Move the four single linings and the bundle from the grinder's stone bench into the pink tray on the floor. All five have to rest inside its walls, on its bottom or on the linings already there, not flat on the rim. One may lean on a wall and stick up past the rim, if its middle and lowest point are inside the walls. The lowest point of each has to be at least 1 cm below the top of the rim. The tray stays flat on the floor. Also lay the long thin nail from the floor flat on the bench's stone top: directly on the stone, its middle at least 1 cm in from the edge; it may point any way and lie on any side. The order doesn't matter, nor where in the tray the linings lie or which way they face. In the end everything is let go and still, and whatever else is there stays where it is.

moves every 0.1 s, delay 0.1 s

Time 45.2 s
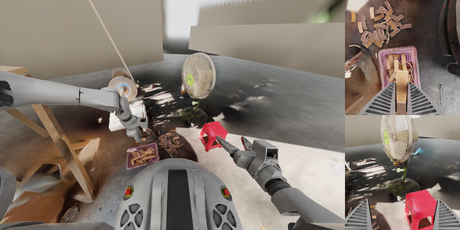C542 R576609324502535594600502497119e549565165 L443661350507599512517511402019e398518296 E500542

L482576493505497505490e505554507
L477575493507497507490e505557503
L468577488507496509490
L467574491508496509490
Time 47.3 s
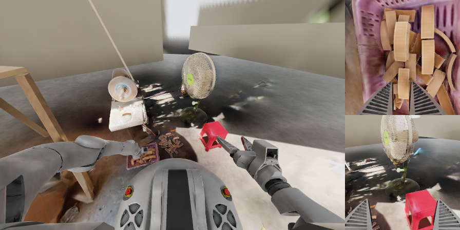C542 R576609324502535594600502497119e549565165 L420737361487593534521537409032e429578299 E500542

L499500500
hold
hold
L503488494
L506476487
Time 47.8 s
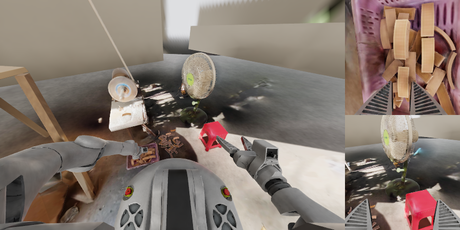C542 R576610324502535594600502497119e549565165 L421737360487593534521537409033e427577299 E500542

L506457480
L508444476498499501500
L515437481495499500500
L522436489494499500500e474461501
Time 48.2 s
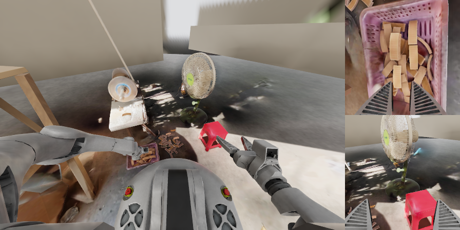C542 R576610323502535594600502497119e549565165 L426720351487594532521534408033e413564300 E500542

L530437498492499500500e490465508
L533441501489499500500
L536438506489499499500
L538435510490500498500
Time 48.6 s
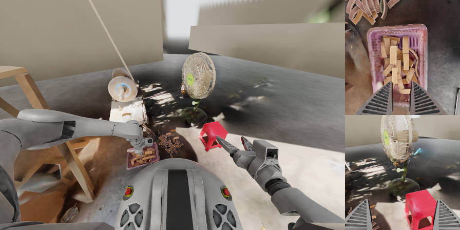C542 R576610323502535594600502497119e549565165 L439696348487598518523520405033e409548303 E500542

L531433508492500499500
L526431509493500499500
L517429506495500500500
L509427506497500500500
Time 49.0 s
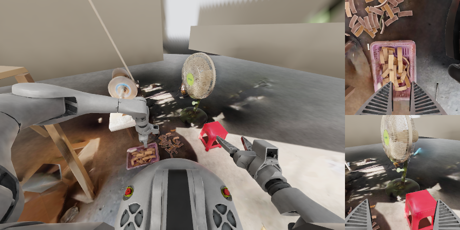C542 R576610323502535594600502497119e549565165 L451669349489599505523507403033e414531309 E500542

L503427502
L498426503500500500500
L492427505500500500500
L489427509500500499500e498441480
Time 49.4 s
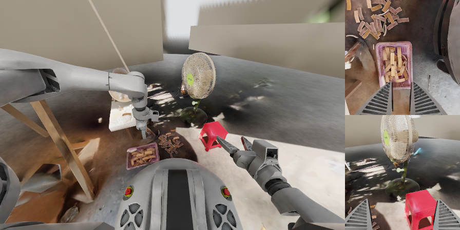C542 R576610323502535594600502497119e549565165 L452641349489599501523504403033e412512307 E500542

L480434524502501498500e498446477
L473438536504502497500
L462456546505501497500
L456473550504501497500
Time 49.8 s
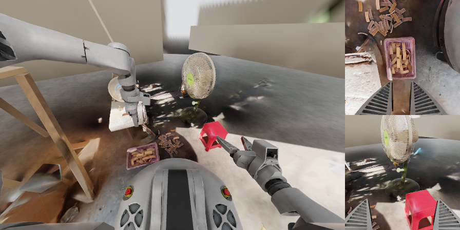C542 R576610323502535594600502497119e549565165 L442618357491600503521504402033e411495299 E500542

L453488549504501497500
L454496547504501497500
L459501538502501497500
L465503532501501498500
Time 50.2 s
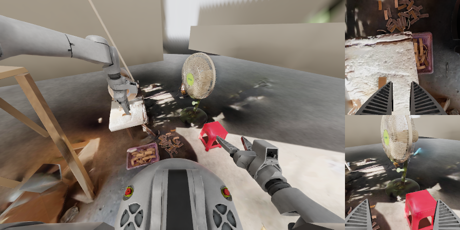C542 R576610323502535594600502497119e549565165 L423613378495600509519509402033e409495298 E500542

L474504524501501499500
L482503518
L491501508
L498501502
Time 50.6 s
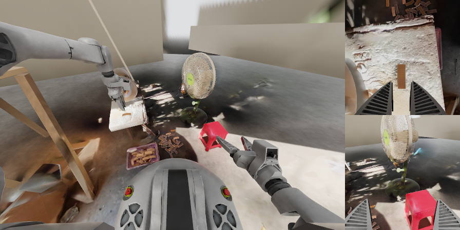C542 R576610324502535594600502497119e549565165 L413613387497599510519511402033e410499301 E500542

hold
hold
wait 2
L501513501501500499514
L501526503501499499514
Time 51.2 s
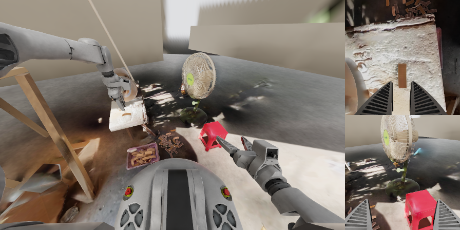C542 R576610324502535594600502497119e549565165 L413614388497599510519511402036e411500301 E500542

L501529500499499499508
L500525500
L501519501
L501515500
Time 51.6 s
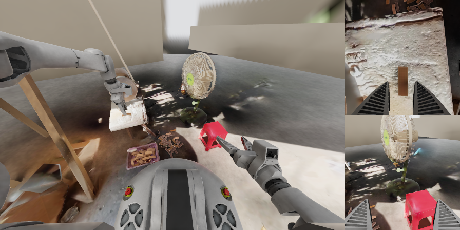C542 R576610324502535594600502497119e549565165 L413624388497599510519511402046e411504304 E500542

L502510501
L502508501e505499503
L502506501e505498503
L500501502
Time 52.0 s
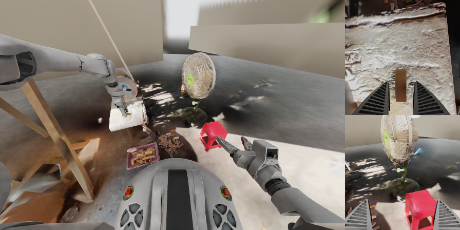C542 R576610324502535594600502497119e549565165 L413628388498600510519510402046e412506305 E500542

hold
hold
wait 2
L500500500500500500460
L500500500500500500460
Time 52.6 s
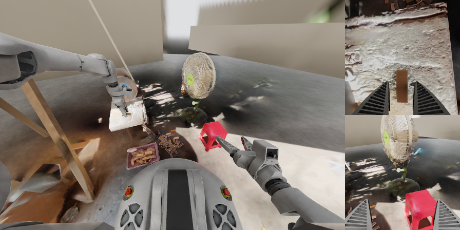C542 R576610324502535594600502497119e549565165 L413628388498599510519510402036e413506305 E500542

L500501500500500500474
L501501500500500500481
L501501500500500500481
L500500500500500500481
L501486498
L502472496
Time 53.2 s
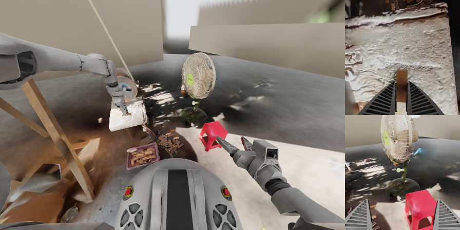C542 R576610324502535594600502497119e549565165 L413628388498599510519510402019e412505304 E500542

L513470477500499499490
L524475457500499497490
L532484445499499495490
L533492442499498495490
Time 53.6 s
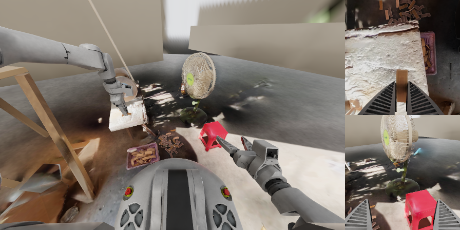C542 R576610323502535594600502497119e549565165 L421619375501600509519508402019e405498296 E500542

L532505441500498495490
L532514442500499495490
L524535453500499497490
L515553465500499498490
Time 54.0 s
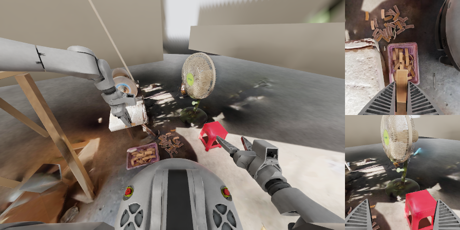C542 R576610323502535594600502497119e549565165 L434623353507599509521507402019e394498284 E500542

L505568476e491539507
L499573486499499500490e496542514
L493579488500499501490
L493578490
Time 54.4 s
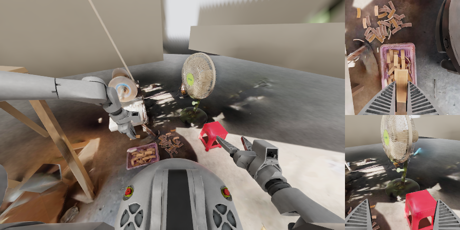C542 R576610323502535594600502497119e549565165 L436648347508599511522509403019e392512287 E500542

L490575493500499502490
L487574493501499503490
L481572491502500504490e508546511
L477571490503500505490e507548507
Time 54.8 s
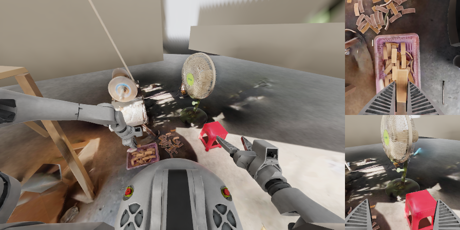C542 R576610324502535594600502497119e549565165 L431677346505599514523513404019e395527294 E500542

L471573486503499507490
L470571489503499507490
L476569495502500505490
L481569498501500504490
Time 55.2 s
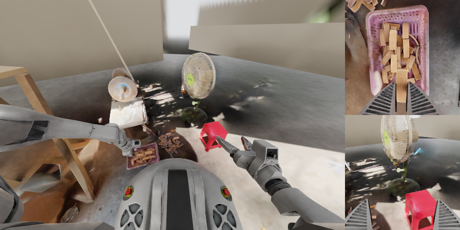C542 R576610324502535594600502497119e549565165 L419705345496598520523521405019e401545297 E500542

L489563501e528554502
L495557501500500501490e530552498
L495550494
L499541498
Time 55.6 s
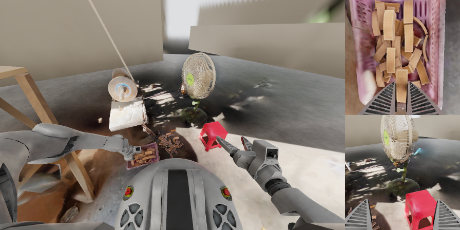C542 R576610324502535594600502497119e549565165 L413728348492597522524523406019e412564299 E500542

L502528502
L503521500
L503511500
L503504499
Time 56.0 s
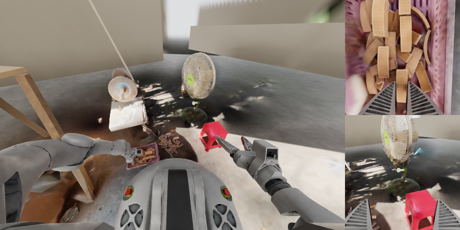C542 R576610324502535594600502497119e549565165 L412738349492597522523523406019e422575298 E500542

hold
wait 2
L501501501500501500516
L500501500500501500516
L500500500500500500515
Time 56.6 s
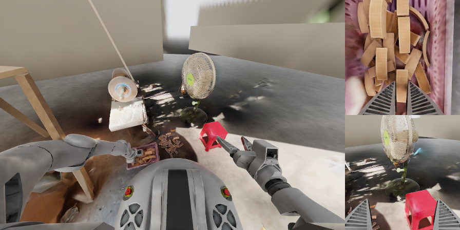C542 R576610324502535594600502497119e549565165 L413739349493597522523523405025e423576298 E500542

hold
hold
hold
hold
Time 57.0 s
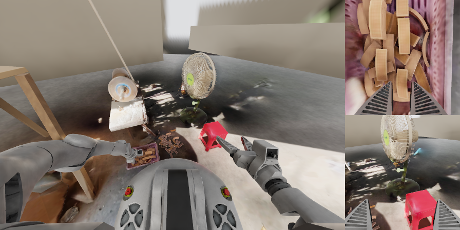C542 R576610324502535594600502497119e549565165 L413739349493597522523523405034e422575298 E500542

L500488497
L501476494
L499460485499500500500
L498450476498499499500
